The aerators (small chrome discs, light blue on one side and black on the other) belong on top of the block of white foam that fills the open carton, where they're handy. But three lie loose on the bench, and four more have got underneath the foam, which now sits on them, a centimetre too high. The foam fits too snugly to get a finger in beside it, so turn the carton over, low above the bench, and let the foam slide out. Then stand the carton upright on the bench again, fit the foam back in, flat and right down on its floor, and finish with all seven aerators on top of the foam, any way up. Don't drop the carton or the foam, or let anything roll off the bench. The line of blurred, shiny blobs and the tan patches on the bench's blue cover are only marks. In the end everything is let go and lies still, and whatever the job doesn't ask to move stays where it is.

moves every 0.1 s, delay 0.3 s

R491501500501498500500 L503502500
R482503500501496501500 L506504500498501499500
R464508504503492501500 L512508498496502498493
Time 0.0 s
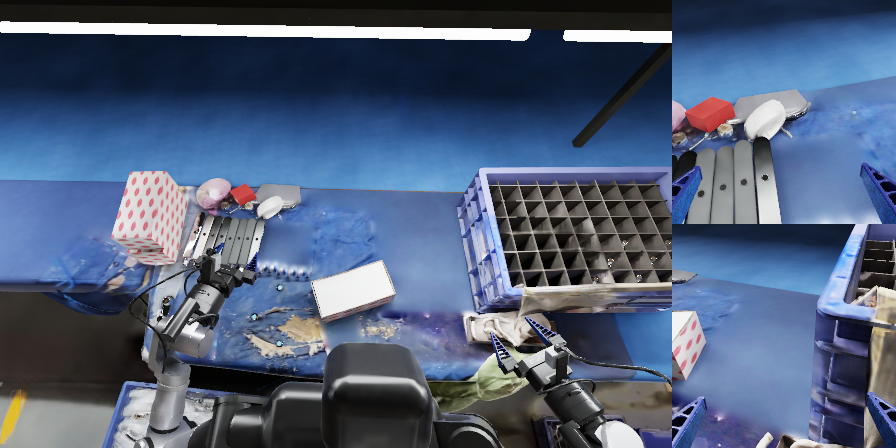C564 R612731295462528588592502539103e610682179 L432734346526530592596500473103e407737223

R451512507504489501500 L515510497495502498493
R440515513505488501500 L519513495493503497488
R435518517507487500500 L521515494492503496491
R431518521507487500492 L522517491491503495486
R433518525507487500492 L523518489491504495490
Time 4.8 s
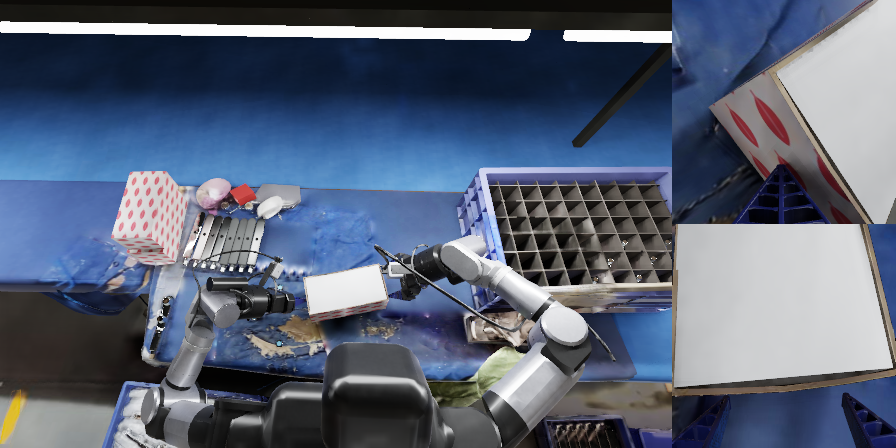C564 R537764327436577495491499600073e616688280 L477765318571566523569440460000e406736247

R474493475483519524500 L493494503476496498500
R476494479482517526500 L495494501475492499500e500479522
R478496483481515527500e506548473 L495496496474487499500e494480511
R479497486481514527500 L494498492472483500500
R482497490480512524500 L495498489472481501500
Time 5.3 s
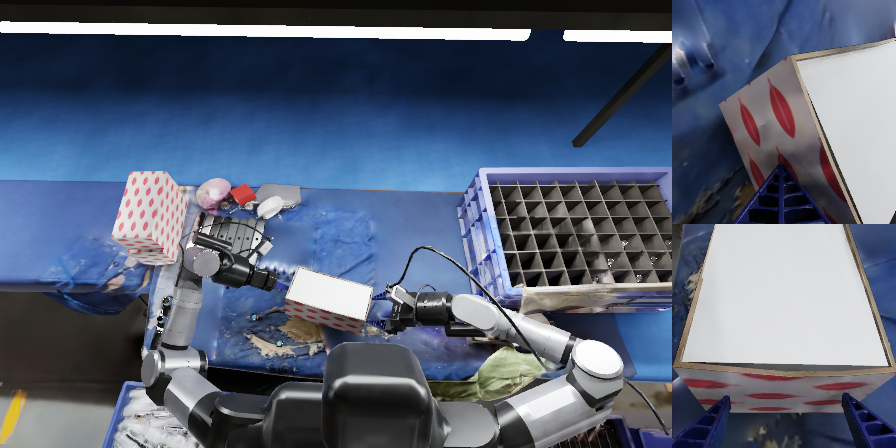C564 R524761308414549511526525593073e628692263 L467760324575567498563428471000e406726265

R484498492479509522500 L497497488473480501500
R486498494480509520500 L498499488473479500500
R487499495479510519500 L499501487473479500500e489489491
R489499496478509517500 L500500488473480500500e489487492
R491499496478509516500 L501501487472480501500
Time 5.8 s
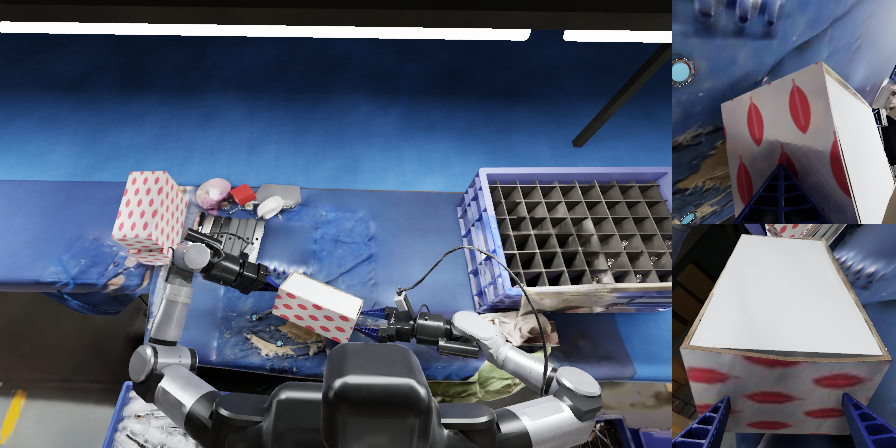C564 R516762301403516520526568568073e628714251 L461761322574567494565431533000e402719266

R493500498477507514500 L504501490472479500500
R493501498476505513500 L505501491473480500500
R495501500476503511500 L506501493473480500500
R495501500476501510500 L507500495473479500500
R497501503477501510500 L509500498473479501500
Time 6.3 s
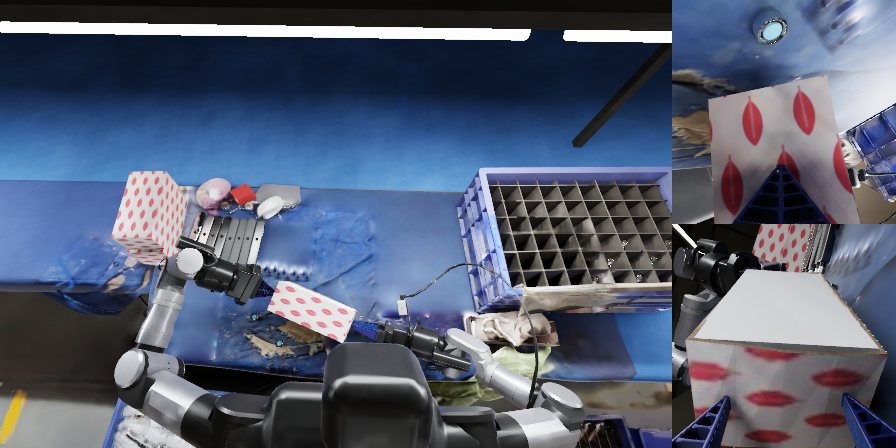C564 R513763300405502532512595529073e624725244 L457763320574567494540463584000e398715262

R498502504476502510500 L510500499473480501500
R499499507477504509500 L511498502475481500500
R500497509479506508500 L512496505476481500500
R500494509479508507500e501500491 L513493507477482500500
R500491509479509505500 L514491507478483499500
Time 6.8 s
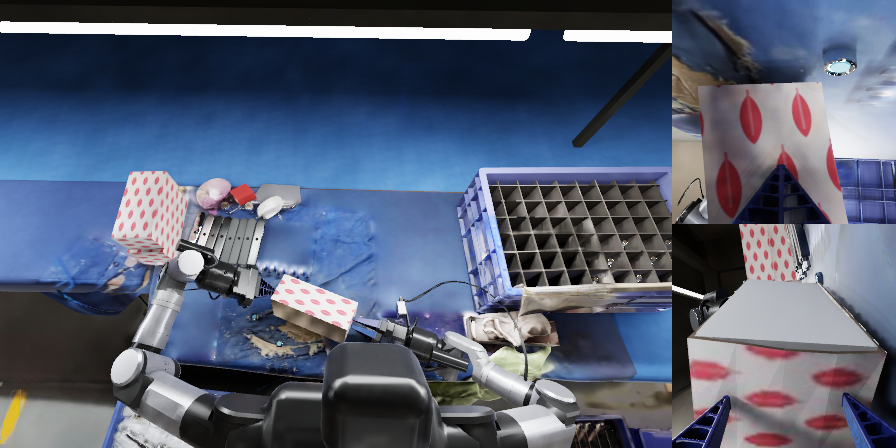C564 R514766302407502538494598479073e623726244 L458766321574567493495515599000e397713263

R501490510479509504500 L514491508478483499500
R501491509479509503500 L514492508478484499500
R500492509479510501500 L514493508478484500500
R500492509478510500500 L514494508478483500500
R500488508478509500500 L513492508480484499500
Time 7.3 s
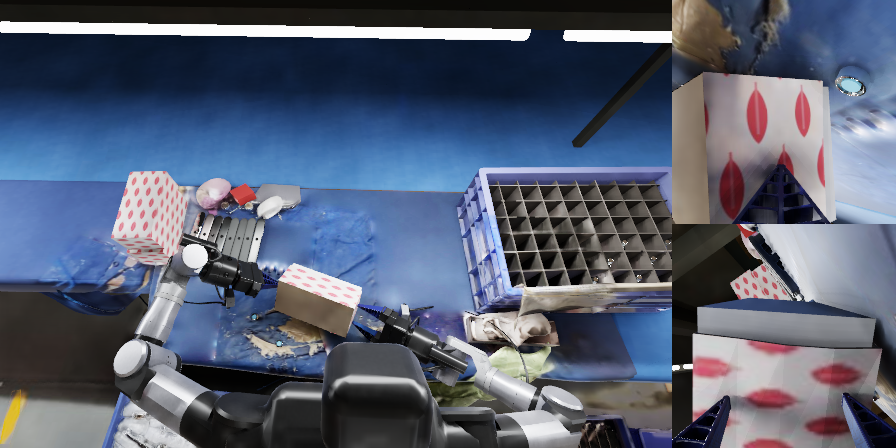C564 R516766308414514550482583447073e625725241 L460765327574567493463549579000e398711266

R500485507479508499500 L513490507480484499500
R498482504484505499500 L511487504484488500500
R496480503489503500500 L509485501488492500500
R496479502492502500500 L508483499491494499500
R496478501494501500500 L508483498493496498500
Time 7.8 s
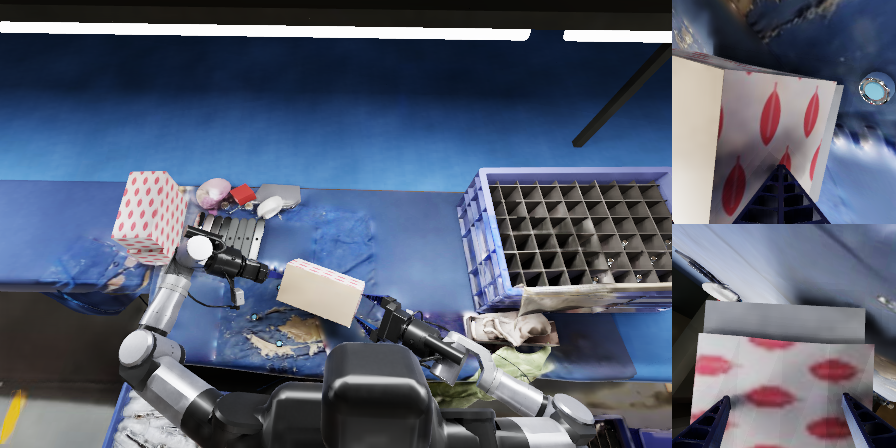C564 R518764313425539554473556422073e626722239 L462762333574566493441570540000e400709271

R496480503493501500500 L509486500491494499500
R497483505491502500500 L509488502489493499500
R500487511486502500500 L512492508485490500500
R502490517482502499500e501476539 L514496513481486500500
R504495520482502499500 L515498515482486500500
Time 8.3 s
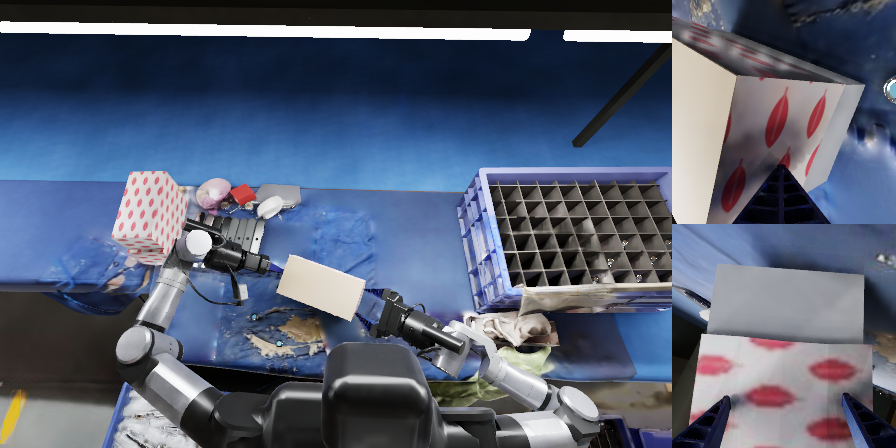C564 R519759315430552549469541414073e627719245 L463757335575566493436574518000e401705273

R503496519483501500500 L514500513482486500500
R502497514488500500500 L512500508486491500500
R499496511493500501500 L510499504491495499500
R497496505497500502500 L508498500495498499500
R496496503 L508497497
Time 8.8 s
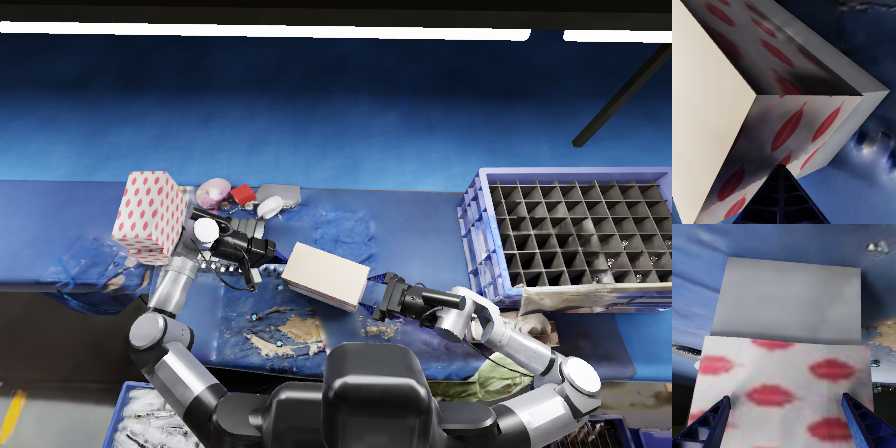C564 R522758322434568532467511406073e626711260 L466757343575566493434572477000e406704280

R496495501 L507497496
R496495501 L507498496
R496495501 L507498496
R496495501 L507498496
R496495501 L507497496
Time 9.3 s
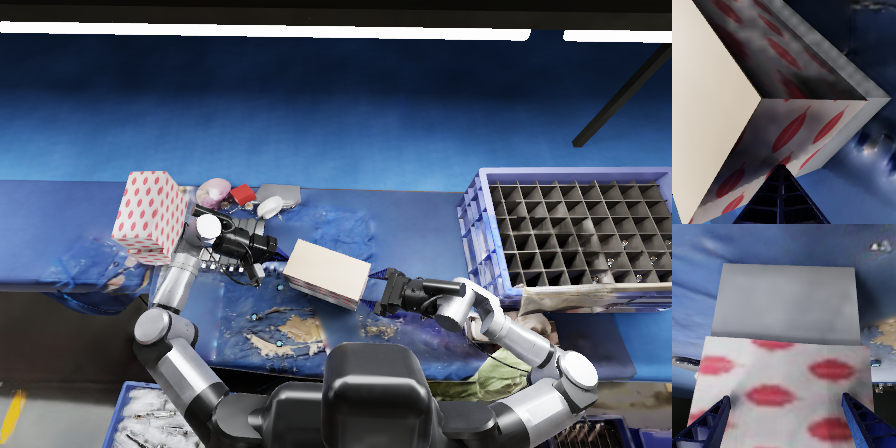C564 R523758324434569529467507406073e625710262 L466757345575566493435570470000e408704282

R496495501 L507497496
R496495501 L507498496
R496495501 L507498496
R496495501 L507498495
R496495501 L507498495
R496495501 L507498496
R495486501502499505500 L507489496
R495478501504499509500 L507480495
R496468500507500512500 L507469495501503498500
R496463498508499513500 L508462494502504497500
R497469492514499506500 L509469487511512496500
R498479485519500499500 L510478480519519495500
R497484478525497498500 L509486474523523495500
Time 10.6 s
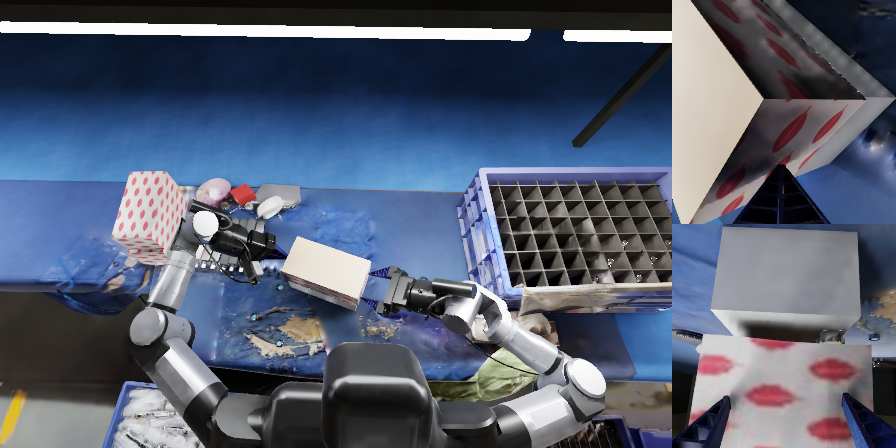C564 R522750324426560531467508406073e627708258 L466750344574567493435570471000e406701281

R497485477529496499500 L509488473526526495500
R497489476529495500500e503512459 L510491473527527494500
R496489476530493502500 L509492475527527494500
R496492478529491502500 L509493476527526494500
R497495479529490501500 L509494475527527494500
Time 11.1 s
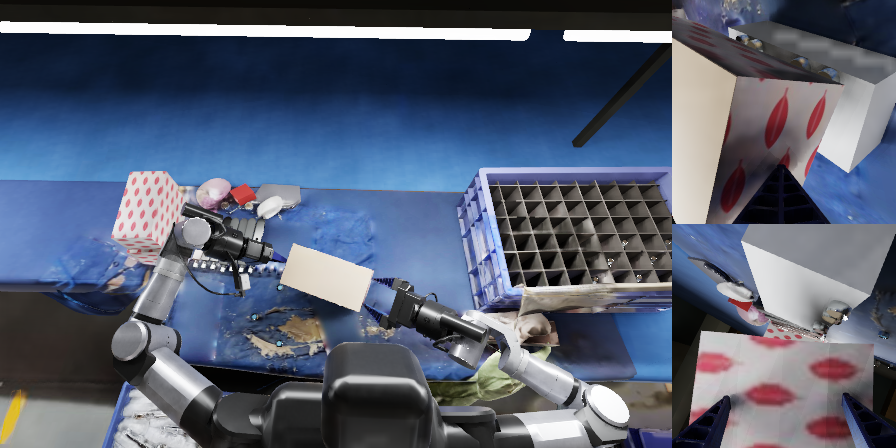C564 R524743317426544551471548417073e632705244 L467742336574567493437573526000e401699275

R499499480529489500500 L510496475527527494500
R498499481528487499500 L510496476527527494500
R498499484528487496500 L510497477527527495500e499515492
R499500485528487495500 L510498477527527495500e500516493
R499501486528488494500 L511498478527527493500
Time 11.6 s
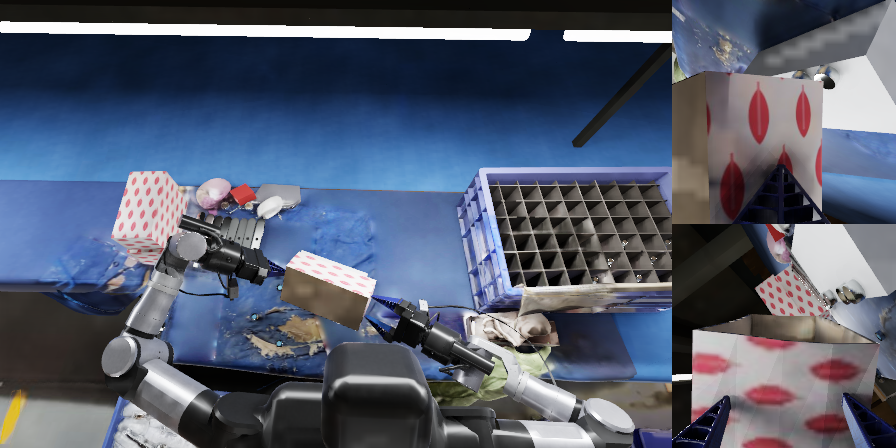C564 R524741307416514552483585451073e633704237 L468741328575566494467545583000e397702268

R499501488528489493500 L510499478528527494500
R499502489528491491500 L509501478528526494500
R499502490528493491500 L508501477528526494500
R499502491528493491500 L508502478528525495500
R500503491528494491500 L508502478529525495500
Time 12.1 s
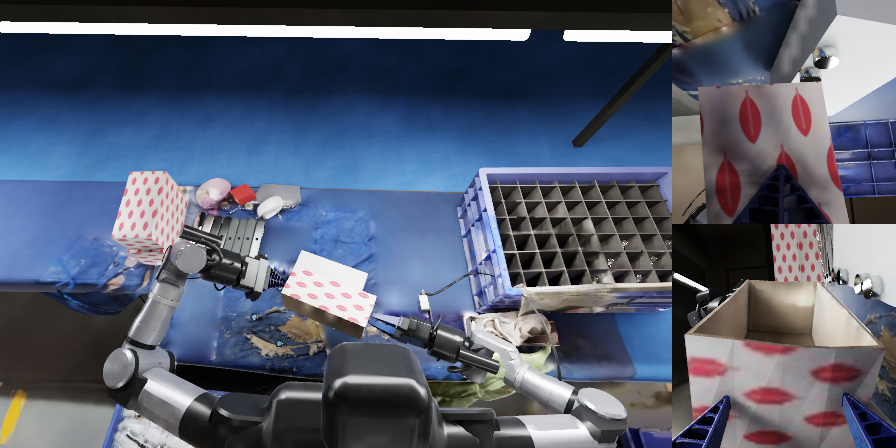C564 R524743300407501536501600499073e633705241 L469742320574567495513493599000e396708263

R500503493528492490500 L508504478529525495500
R499504494528489489500 L508505478529524496500
R500504496529487487500 L508506478529524496500
R500505496528486486500 L508506478530524496500
R499506497528486485500 L507508479530523497500
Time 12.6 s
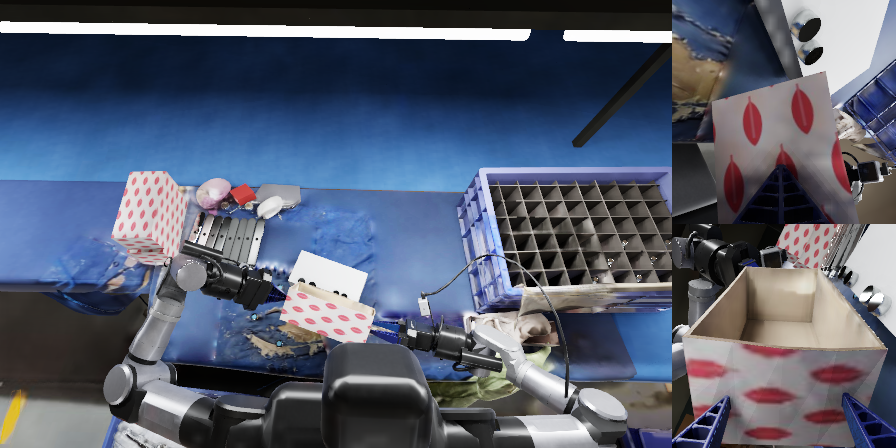C564 R526748295403504523516585551073e633705241 L469746312574567499551444565000e395714255

R498508497528487485500e500493508 L507510480530523498500
R497510497528489486500e500496503 L507512481530523499500
R497510498529490488500 L507514482530523500500
R496513498527493491500 L507516484527521500500
R495514498525495494500 L507517487525519500500
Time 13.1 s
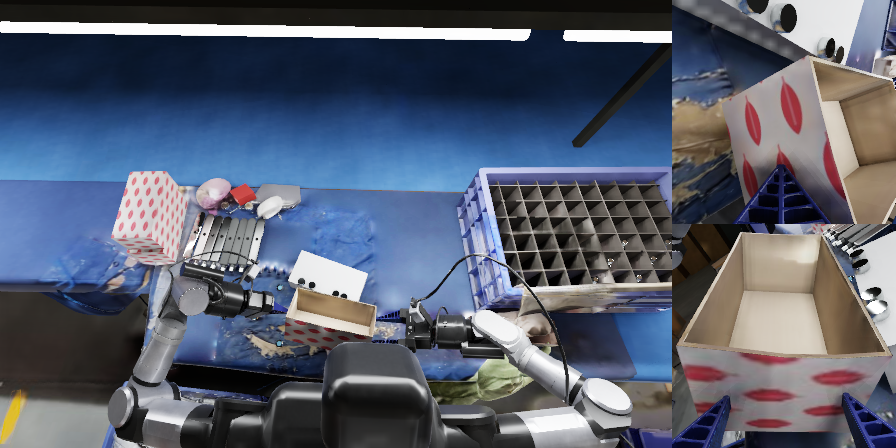C564 R528755294403525507517541590073e633701246 L469753304575566506566425498000e396723245

R495514496519497497500 L507515490519516499500
R494511496514498499500 L507512492514512499500
R494510496507499501500 L507512493506507499500
R494510495 L507513493500503498500
R495510496 L508512494499502497500
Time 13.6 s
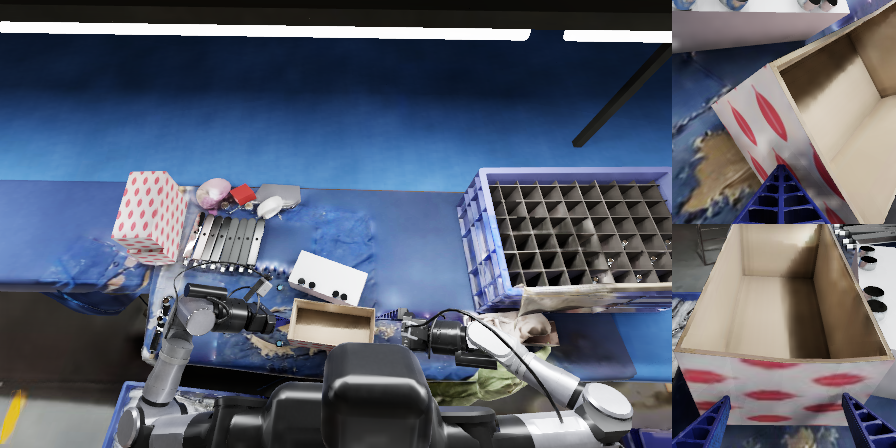C564 R528764294408536512511495599073e633702244 L469763300574566511560442445000e399730235

R495510497 L508512494499501497500
R494508497 L507509495
R494506497 L507507495
R498502497 L504502495
R502499496 L502500495
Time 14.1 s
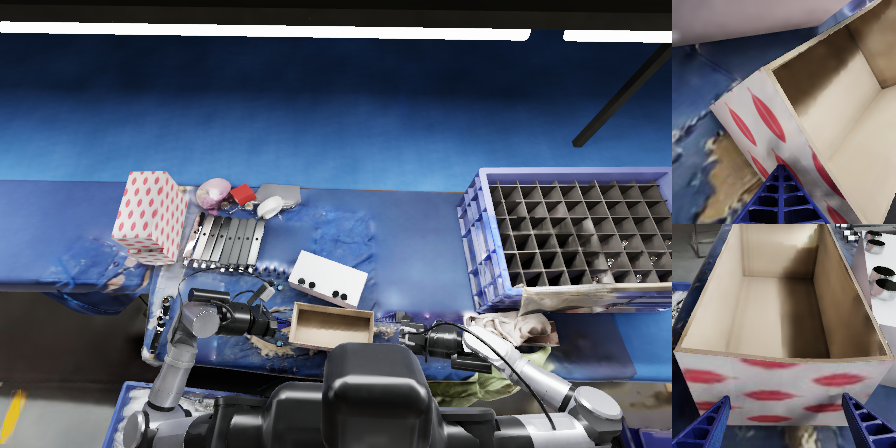C564 R528771294408536513511491599073e632708242 L469771300574566512558445440000e401733232

R500500500500500500500 L500500500500500500500
R500500500500500500500 L500500500
hold
hold
R504499498 L496499500
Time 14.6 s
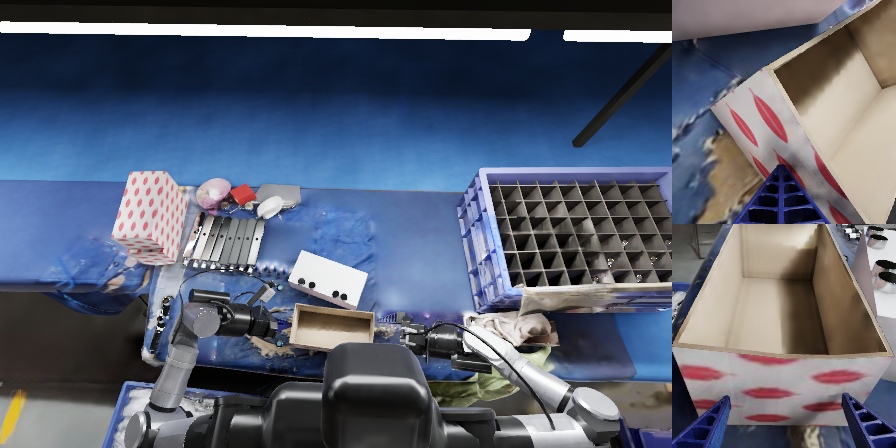C564 R529772294407535513510491599073e632709241 L469772299575565511557444440000e402733232

R509499498 L491499500
R507501499 L492500501
R503502501 L496501500
hold
hold
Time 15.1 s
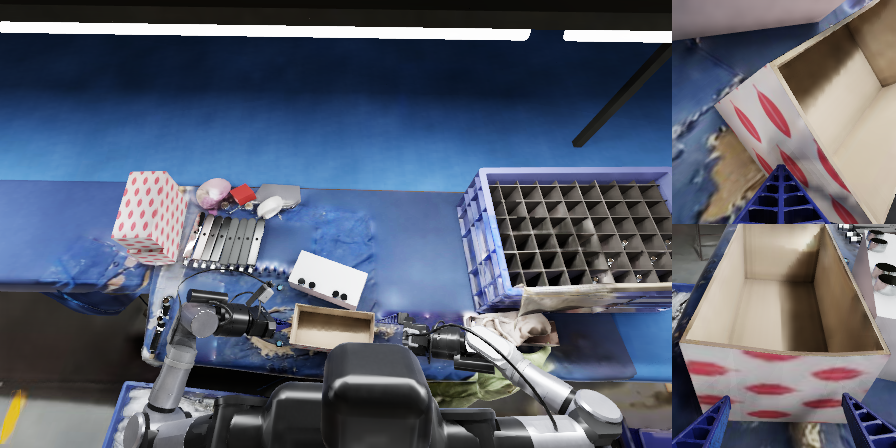C564 R530772293407535512510491599073e632708240 L468772299575565511557444440000e402733232

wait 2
R504500503500502500500 L495499506498499499500
R508499506499503500500 L491499511496498499500
R508499515498505500500 L489498527495496499500
R505497523498506501500 L490497537493494499500
R500495533499507501500 L492495550492493499500
R498495538498507501500 L494495556491493499500
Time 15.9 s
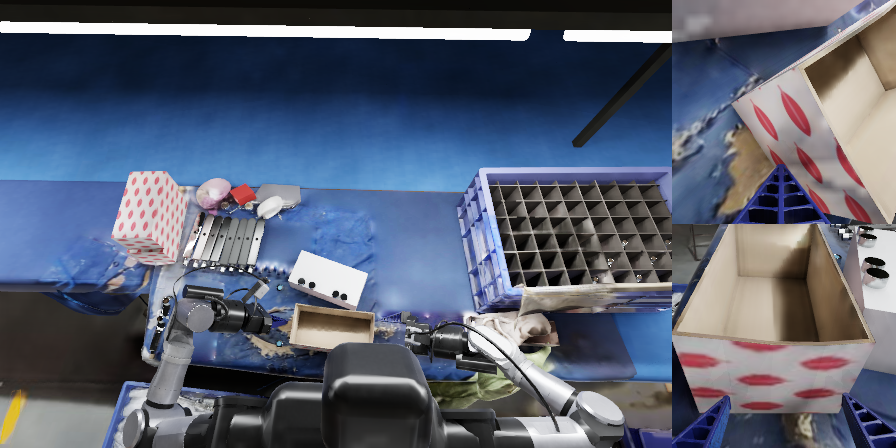C564 R532772295407535515513493599073e632708240 L465772303576564510558441444000e401732236

R494495538498507501500 L496494560491493499500
R492495539498507500500 L498494560491493499500
R489495534499506500500 L503495552492493499500
R488495531499506501500 L505496544492494499500
R488497519499505501500 L507498528493495499500
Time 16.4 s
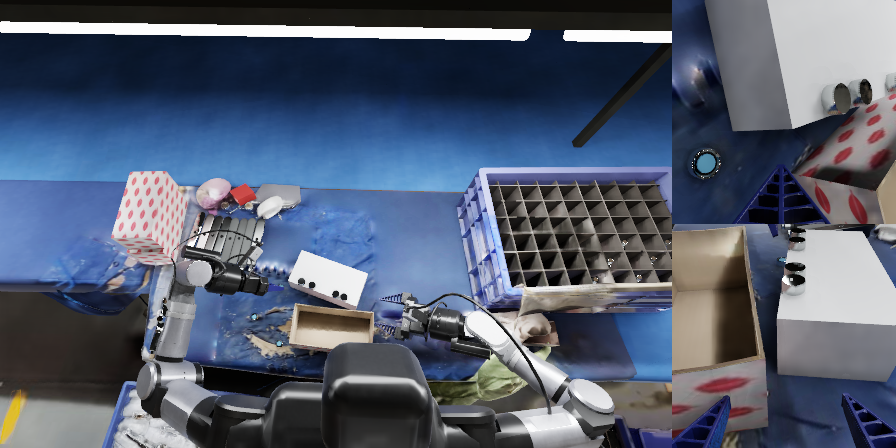C564 R531770312409534525526498597073e630710247 L460769329576564510562433461000e405728260

R489498512500503500500 L509498516495496499500
R492499504 L506501506
R496498501 L503500502
R499500500
R500500500
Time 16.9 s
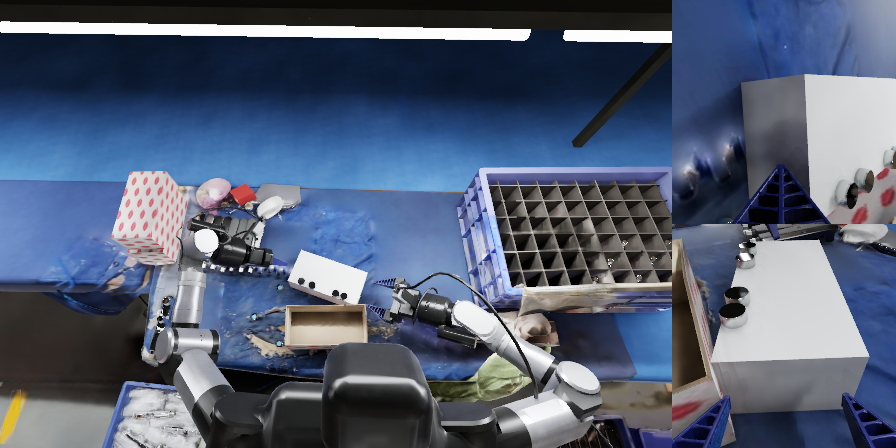C564 R526768324412534532534500594073e627712255 L463767346576564510564428474000e413723277

hold
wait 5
R495500503499500500485 L504501498500497500500
R490501506499499500485 L508502496501494500500
R489501507501499500492 L508502495501496500500
R492501505 L506500496
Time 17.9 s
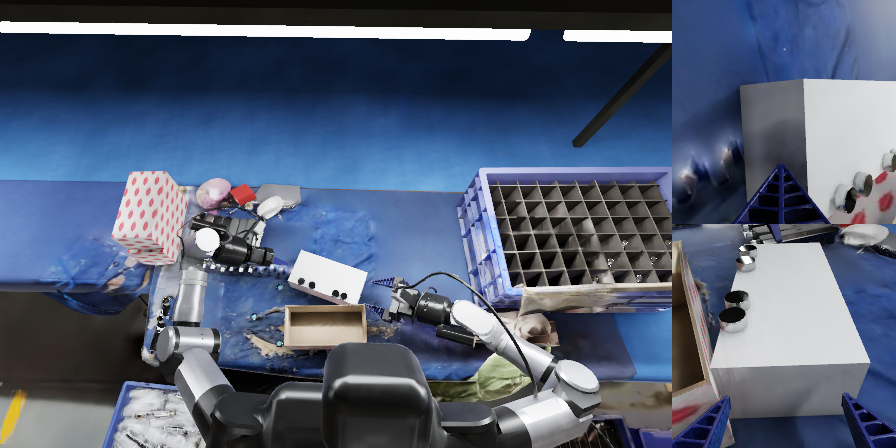C564 R525768324412534532534500594069e627712256 L463767346576564510564427475000e413723278

R494500503 L505498499
R496500503 L503499499
R496499502 L504498498
R496497502 L504496497
R496491503 L505491499
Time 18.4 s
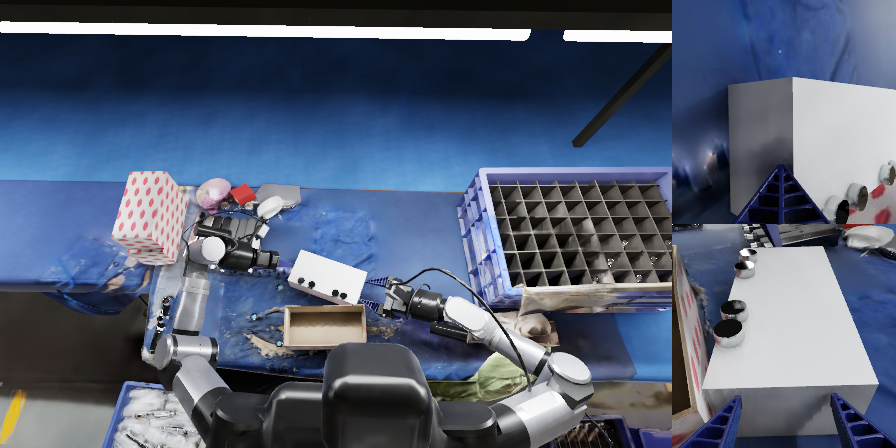C564 R521768326411534531533500594058e625712260 L467768345575565515566428478000e412726273

R496486504 L506486500
R496475505 L505475501
R496466506 L505467502
R496457505500498501500 L505458501
R496452503500496500500 L505454498
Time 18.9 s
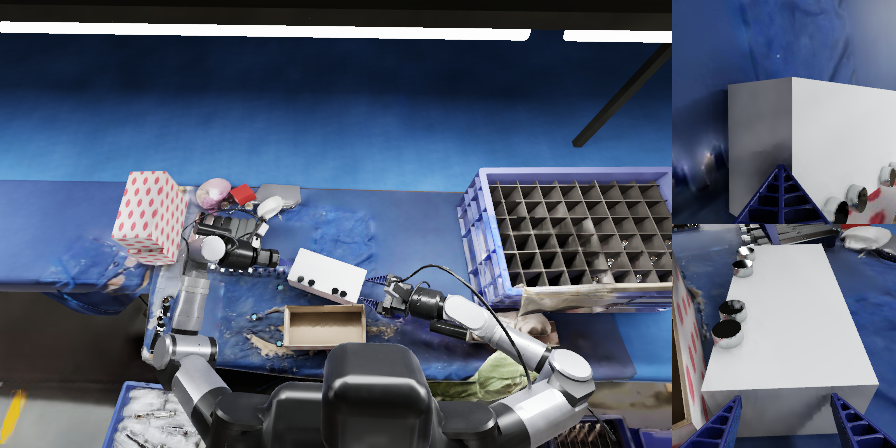C564 R521766327412535531533500594058e625710262 L467765345574565515567429479000e411725274

R496451496500493500500 L505454489499501498500
R496453489499491500500 L505456480498500497500
R496462480498489500500 L505466468498500497500
R496470474498489500500 L504476459498500497500
R495481470498490500500 L504486453498501497500e475497465
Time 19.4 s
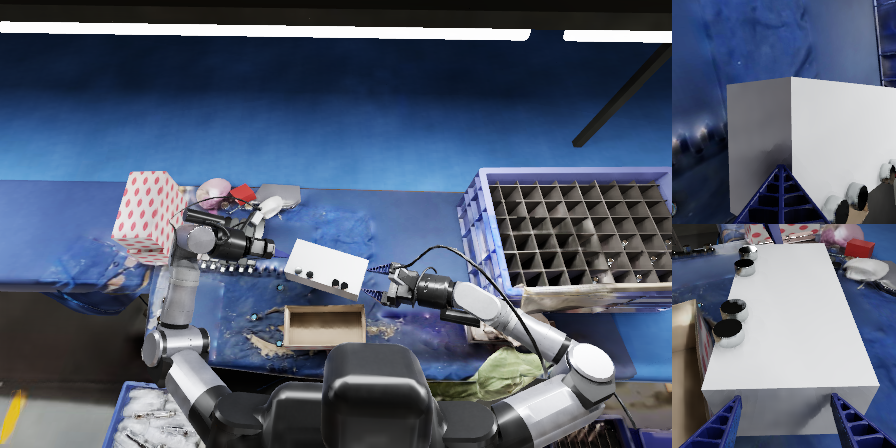C564 R521746328410536525528502596058e628696264 L467745344574565515567428482000e407718275

R495486468499490500500 L505490452499501497500e476497462
R496492467498490501500 L505496451498501497500
R496494466498491501500 L505497451498501497500
R495497467498493501500 L505498451499500497500
R496499468498493501500 L505500451499500497500
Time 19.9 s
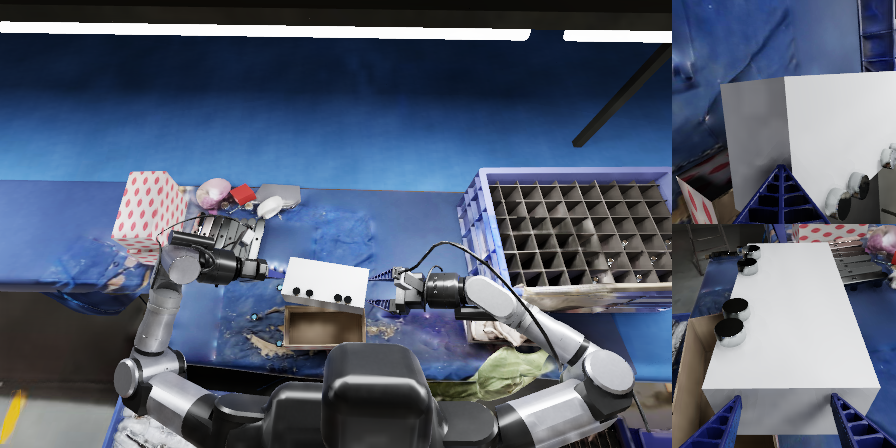C564 R522736316408539509512506599058e629688261 L466738324575564514566426487000e397716259

R496502471498493501500e503504493 L505502457499501497500
R497502476498495501500e502505495 L505502464499501497500
R496503483499497501500 L505502475
R496504489 L505503483
R496501495 L505500491
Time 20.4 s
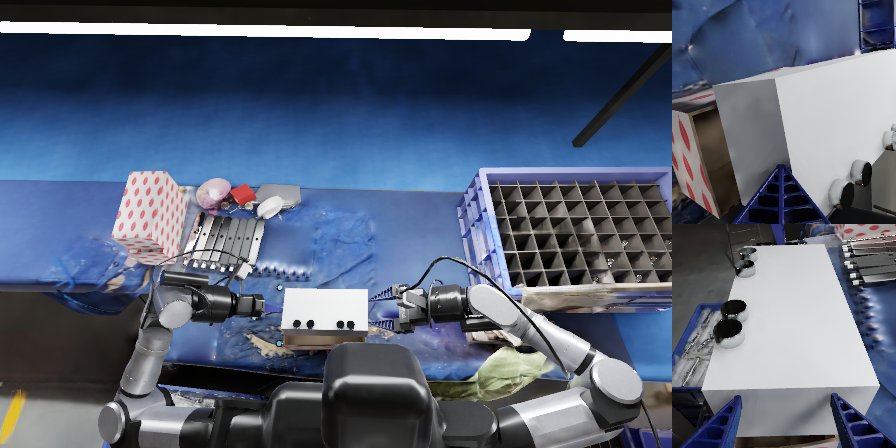C564 R523737302408540497501509600058e631687257 L466740302576563514565425489000e394720240

R497498497 L505497495
R497497498 L505496497
R496497498 L505496497
R496497499 L505496497
R496497499 L505496497
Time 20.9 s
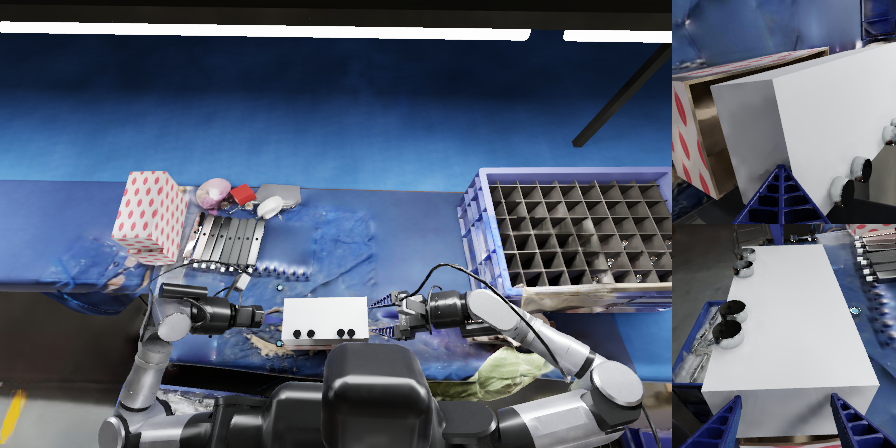C564 R523739298408540495499509600058e631688256 L466742297576563514564424490000e394722234

R496497498 L505496497
R496497498 L505496497
R496497499 L505496497
R496497498 L505496497
R496497498 L505496497
R496497498 L505496497
R496497498 L505496497
R496500499 L505499497
R496503499499499501500 L504502496
R496505499 L504504496500500498500
R496505499 L505504496
R496504499 L505504497
R496504498 L505503497
R494502501 L503501500
R492500504 L501499502
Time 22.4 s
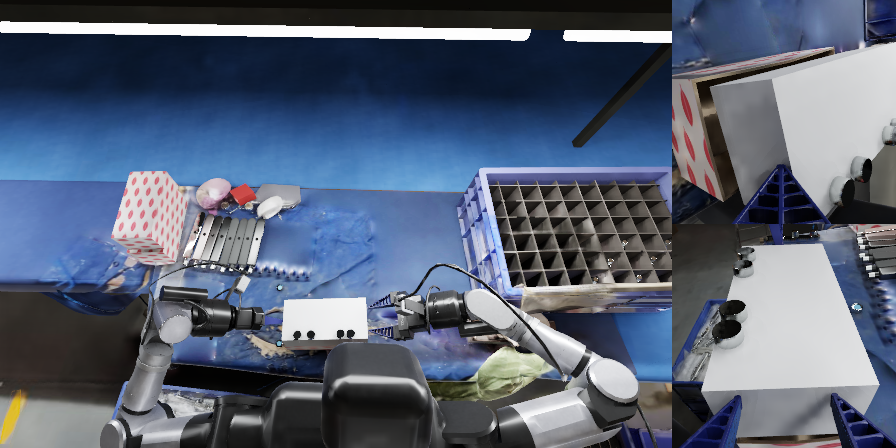C564 R523742298408540494498510600058e631690257 L466744297576563515565424490000e395723232

R491498505 L500499504
R491498505 L500499504
R493501502501499502500 L502500501
R495504500502499502500 L504502498501501499500
R496506497502500502500 L505503496502501499500
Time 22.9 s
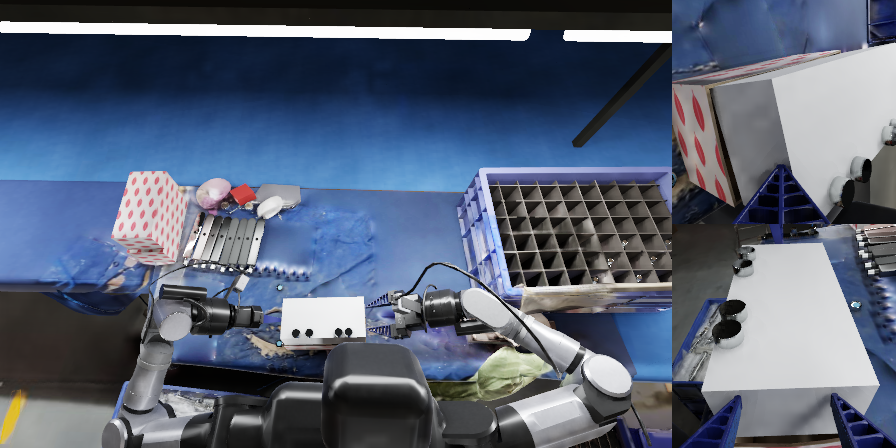C564 R521744300409540494498510599058e630693259 L464746298576563515564424490000e395724232

R497506497502500502500 L506503496503501499500
R497506496502500503500 L506502496503501500500
R497505497502500503500 L506501496503501500500
R497505497502500503500 L506501496503501500500
R497504497502500503500 L506501496503501500500
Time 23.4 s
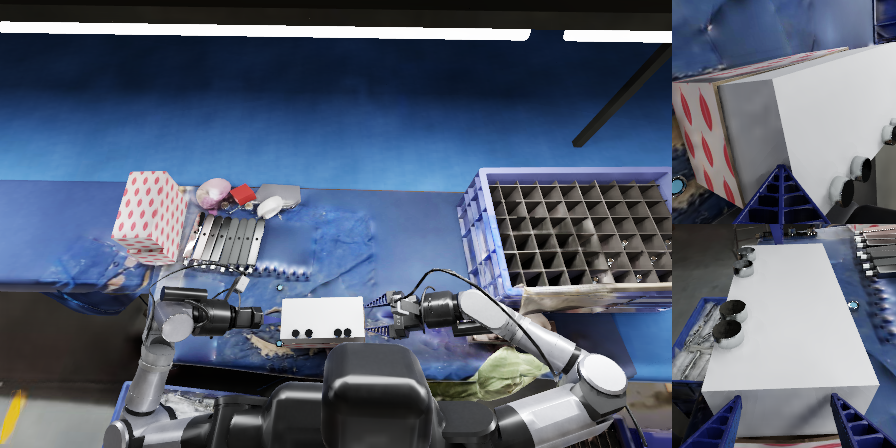C564 R521747300408539496497506600058e630695259 L464749298575564516566426488000e396725231

R497506497502500500500 L506503496503501500500
R497507498502500498500 L506505497503501499500
R496509497501499495500 L505507496
R497510497501499492500 L505510496
R496509498501499492500 L505511497
